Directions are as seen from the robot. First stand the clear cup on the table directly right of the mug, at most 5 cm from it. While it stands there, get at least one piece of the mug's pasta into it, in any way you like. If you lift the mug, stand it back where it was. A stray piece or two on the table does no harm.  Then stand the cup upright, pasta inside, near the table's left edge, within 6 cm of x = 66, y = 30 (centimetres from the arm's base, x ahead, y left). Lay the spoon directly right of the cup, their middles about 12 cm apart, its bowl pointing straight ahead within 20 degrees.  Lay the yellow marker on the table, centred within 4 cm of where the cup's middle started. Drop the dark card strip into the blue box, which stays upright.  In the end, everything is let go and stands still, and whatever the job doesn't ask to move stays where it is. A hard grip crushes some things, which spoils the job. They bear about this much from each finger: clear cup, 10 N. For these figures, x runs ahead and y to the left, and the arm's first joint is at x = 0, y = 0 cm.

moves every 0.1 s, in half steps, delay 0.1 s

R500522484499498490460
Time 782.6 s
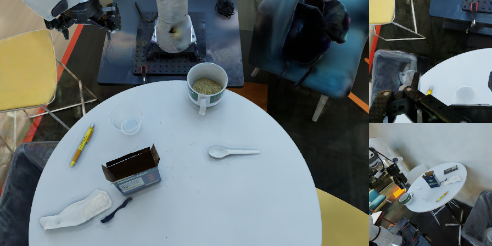C564 R445620365481595523598516513088e490549465

R502542469497498482460
R504580439494496464460
R503610418490494450461
R501630401491492441471
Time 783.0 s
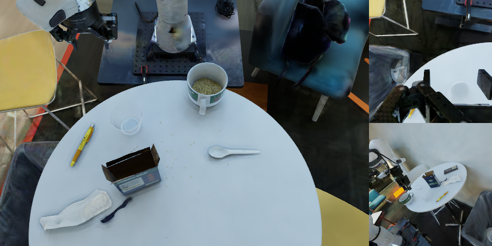C564 R446626361491597520599507513060e489549461

R499638392490490438481
R497630389488490442491
R495620387488490446500
R493596403489492456500
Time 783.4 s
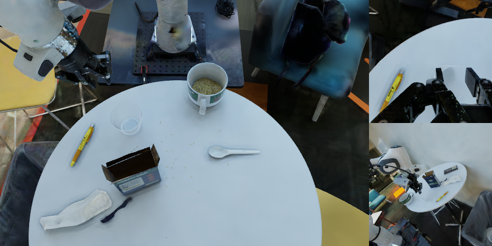C564 R448646349521597515596476517035e484549444

R490574415491492464500
R489550433494494475500
R489530449494496483500
R491514464495496485500
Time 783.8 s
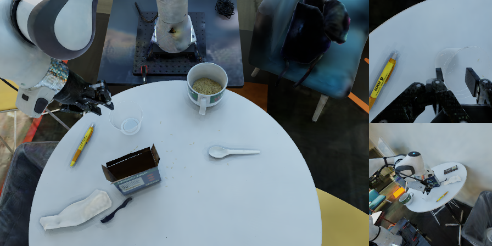C564 R448660338538592513590461521035e481553427

R494504475496496488500
R494496483496498491500
R495490490500498493500
R497488493499498495500
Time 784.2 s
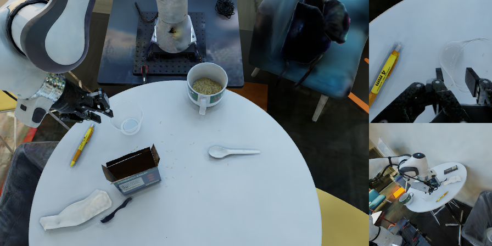C564 R447663335540591511588458522035e479555422

R499488495499498495500
R499490495499498495500
R498490496
R498492496
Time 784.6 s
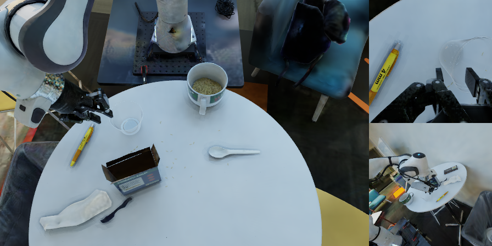C564 R448662335541590511588457523035e479555422

R497494498
hold
hold
hold
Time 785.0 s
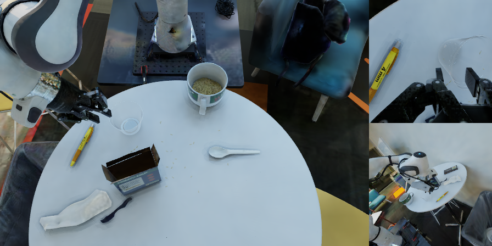C564 R447661334543590511587456523035e479556421

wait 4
R506520501
R511540504
R519554507
R524564507
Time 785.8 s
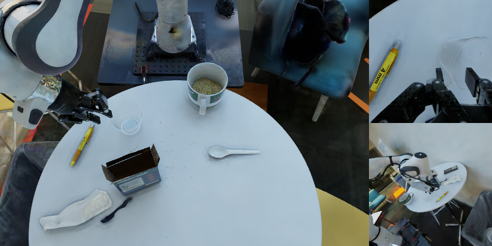C564 R448663335543589512586455523035e479556420

R523558504
R522548502
R516534500
R514526499
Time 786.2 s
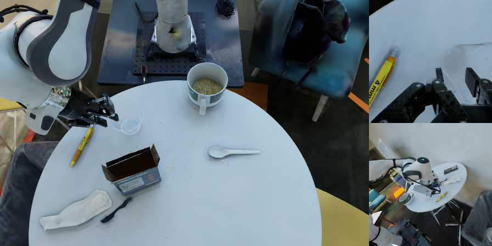C564 R450670336544589513586454523035e479557418

R510518499497502505472
R507514500497502505472
R505512499497502505474
R505512499495502504485
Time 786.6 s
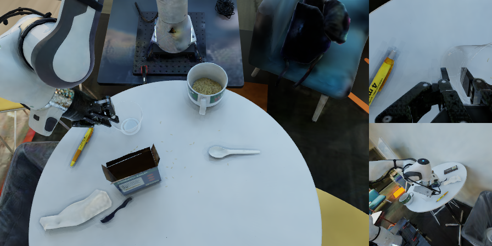C564 R451671336544589513586454523018e479557418

R505512499495502504495
R505512499
R507508500
R506502501
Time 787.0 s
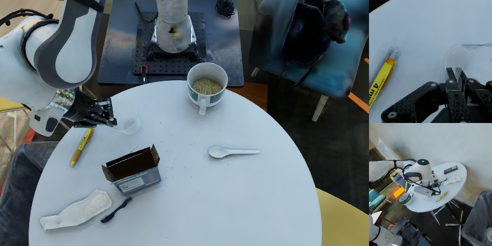C564 R451673336543589512586455523008e479557418

R506496501
R503492502
R502490504
R501492503
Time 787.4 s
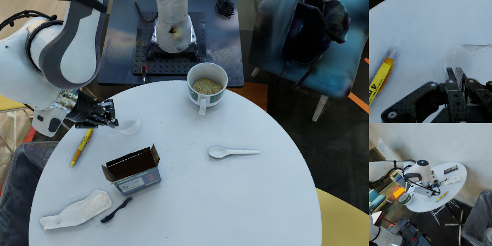C564 R451673336543590511587456523008e479557419

R499496502
hold
hold
R497504501
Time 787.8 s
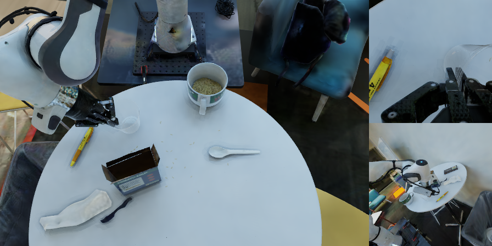C564 R452672336543590511587456523008e480556420

R497488501501500503500
R497474498501500505500
R497464498500500512500
R496456500499500518500
R497460501499500518500
R501468505500500516500
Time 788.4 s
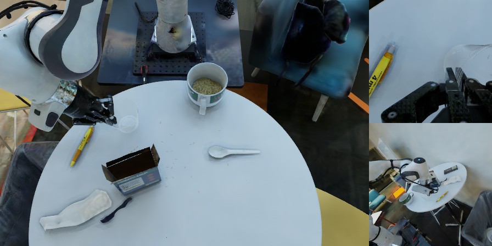C564 R451668335539591509588460524008e480555422

R502482508500500512500
R499494509502500508500
R498500508503500507500
R496502507504500505500
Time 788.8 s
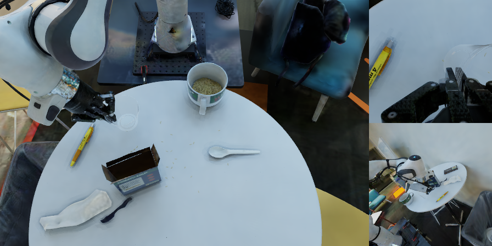C564 R452665335536593507590463525008e481553426

R497502505504500505500
R495502504504500505500
R498500503
hold
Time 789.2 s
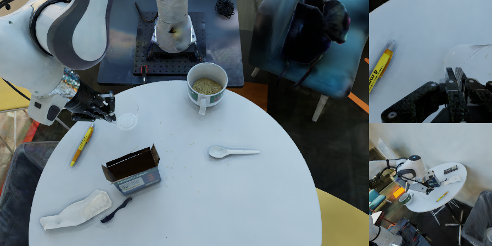C564 R451665336535593508590464524008e481553426

hold
hold
hold
hold
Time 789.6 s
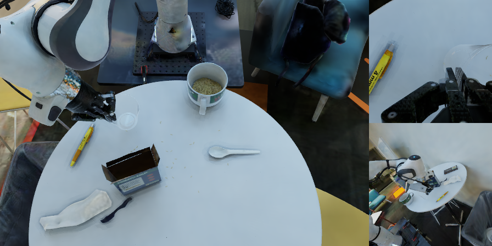C564 R452665336534594509590465524008e482553427

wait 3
R521500520
R544500540
R580500573
R608498600
R626496617
R631494628
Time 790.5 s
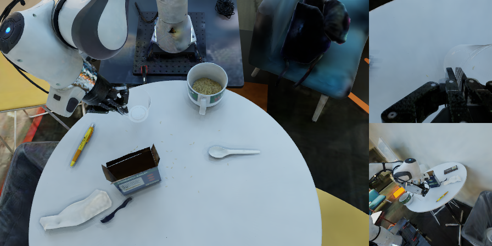C564 R461666344534593511590464524008e483551436

R606506608
R578518584
R544530552
R520538528
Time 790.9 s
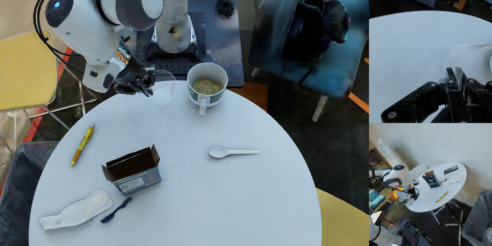C564 R477667358534594510590465524008e486548453

R507536511
R503530502
R502520497
R504512493
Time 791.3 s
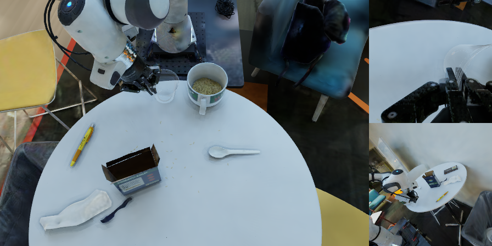C564 R478671362533594509591466524008e486548456

R502510492499500497518
R502508492499500497518
R502508492501500498516
R504508493501500498506
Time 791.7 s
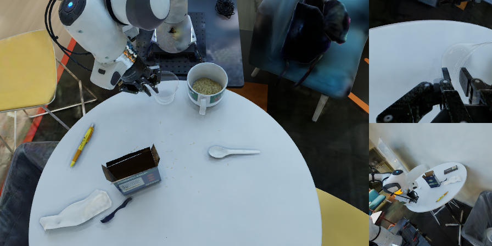C564 R478672361533594509591466524023e486548455

R504508493
R502506492
R501504494
R499500495
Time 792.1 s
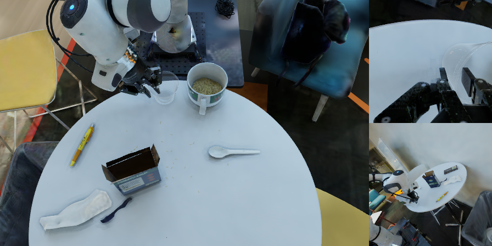C564 R478673361533594509591466523026e486548454

R499496495
R499496495
R499496497
hold
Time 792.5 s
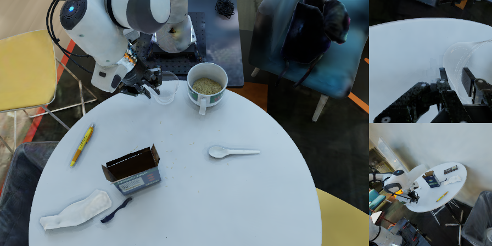C564 R478673361533594509591466523026e486548454

hold
hold
hold
R491474499
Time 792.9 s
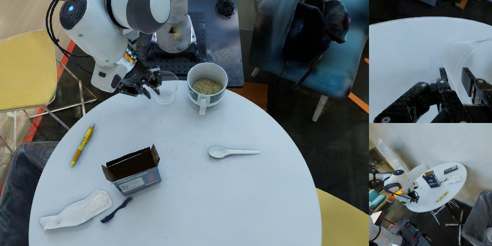C564 R478673360533594509591466524026e486548454

R482448499
R480420498
R480400502501502503500
R522412513499510513510
R566428526499518525510
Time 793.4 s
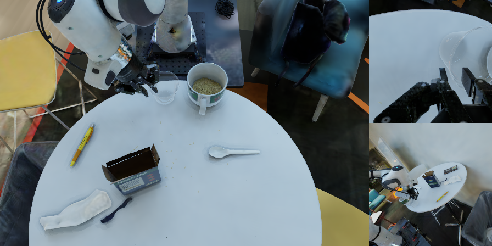C564 R477664357534594508590465525027e487548456

R620452537500526535509
R652470547499530541500
R662484548494532545500
R657492545491534546500
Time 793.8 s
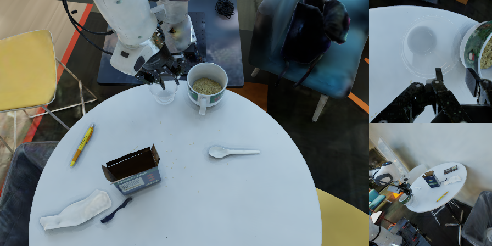C564 R495656358523597507596476516036e491549466

R643496541491530542500
R630496536490526536500
R599500525492520525500
R576502517492516516500
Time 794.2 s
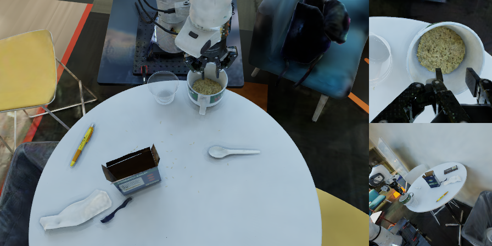C564 R522655364506600504600493506036e495551474

R545500506493512512500
R529498501495510509500
R518498497496510507500
R514498497497508505500
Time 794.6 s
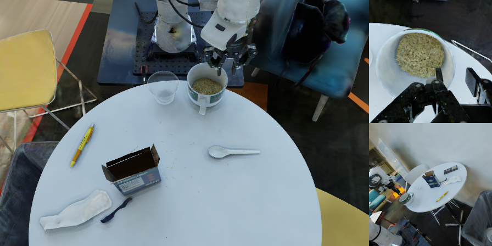C564 R531655367502600502600498503036e496551475

R508500495497508505500
R502502497497508505500
R498502496497508505500
R498502496498506503500
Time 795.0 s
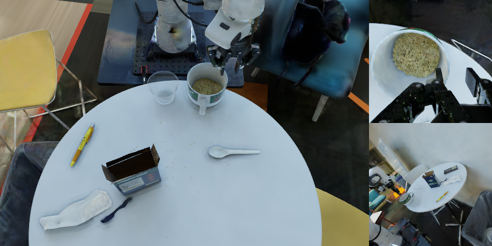C564 R533654367502600501600498503036e497551475

R496502495498506503500
R496502495498506503500
R496502495498506503500
R495502497498504503500
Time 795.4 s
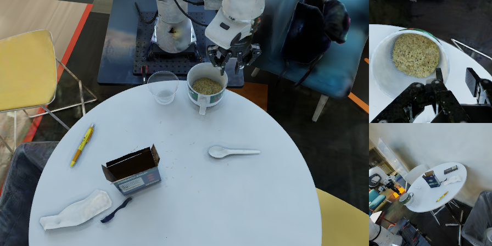C564 R533655366502600501600498501036e497551475

R495502497
R494500499
R494500499
R496500500
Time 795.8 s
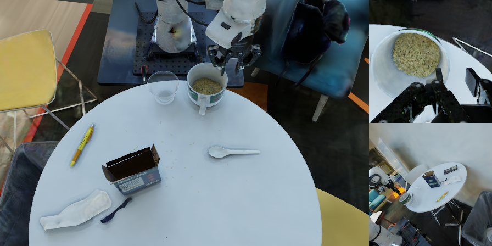C564 R533655366501600501600499500036e497551475

R496500500
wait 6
R498520499
R495542497
R494556499
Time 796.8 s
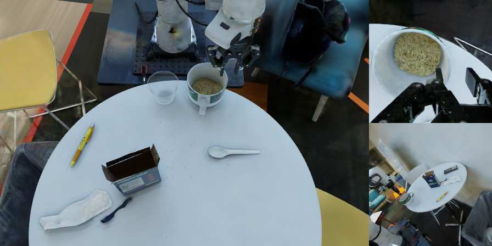C564 R533655366500600500600500499036e497551475

R495566501
R497556501
R499546502
R499532502
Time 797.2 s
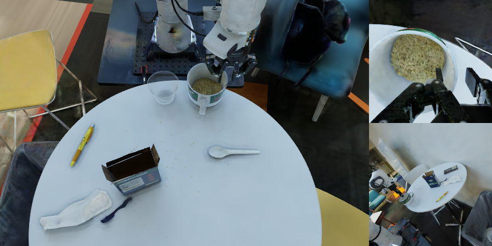C564 R532663366500600500600500499036e498550471

R499524502
R499514502500500500464
R499510502500500500464
R499506502498500499466
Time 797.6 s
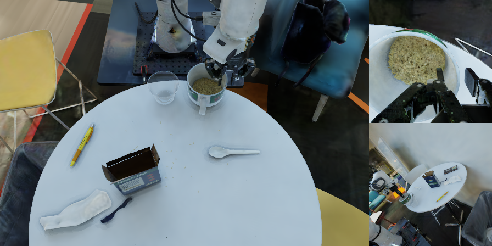C564 R532666365500600501600500499028e498550469

R499506502498500499477
R498506503500500500487
R498506503500500500494
R498506503500500500494
